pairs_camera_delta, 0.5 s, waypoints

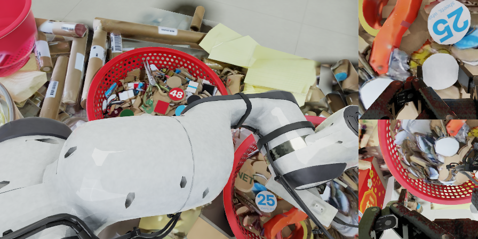R 414 175 438, 17 0 99, -94 -31 16, 88. L 287 174 666, 0 49 87, -82 -50 28, 52. Camera 876, 0 -49 -87

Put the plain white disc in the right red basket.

L: position x=+1 y=-5 z=-7 rotation rx=+0.0 ry=+0.1 rz=-0.1 grip=+13
